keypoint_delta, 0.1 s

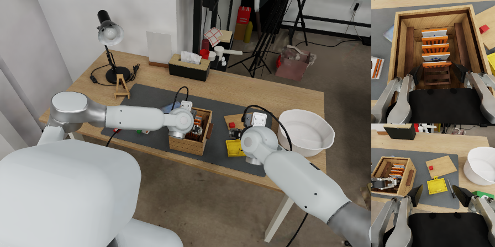R 231 774 620, 11 74 66, 99 1 -17, 75. L 25 905 741, 14 85 51, 96 0 -26, 66. Camera 968, 0 75 66, 100 0 0

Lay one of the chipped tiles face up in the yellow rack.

R500500500496500501505500499 L500500501461500508539501487
